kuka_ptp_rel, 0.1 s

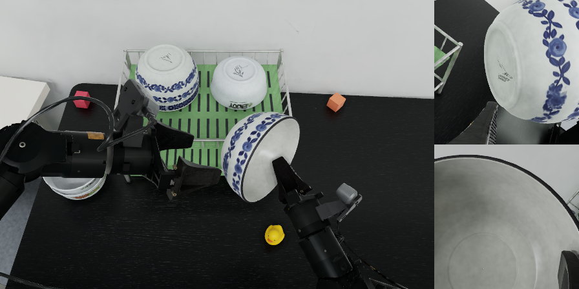R joints 44 70 -15 20 -62 46, 287 -133 299, 91 40 13, 29 -37 -89, 6. L joints -26 71 -69 -60 56 36, 243 10 407, 22 -88 -42, -80 -41 44, 100. Camera -12 -17 859, 52 0 -85, 1 -100 1

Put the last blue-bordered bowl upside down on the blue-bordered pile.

R: PTP_REL {A1 -0.01, A2 0.12, A3 0.00, A4 -0.07, A5 -0.03, A6 0.05}
R: GRIP(0.0)
L: PTP_REL {A1 0.01, A2 -0.01, A3 0.03, A4 -0.01, A5 -0.02, A6 0.11}
L: GRIP(100.0)
